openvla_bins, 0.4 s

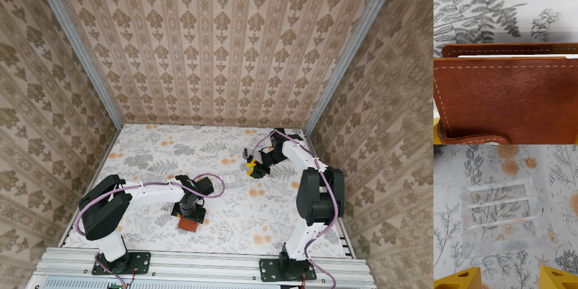R 142 110 840, -66 45 59, 6 -76 65, 39. L -116 306 806, -6 67 74, 97 22 -12, 77. Camera 837, 1 -65 -76

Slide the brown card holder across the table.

128 128 128 128 128 128 110 113 128 128 128 108 105 202
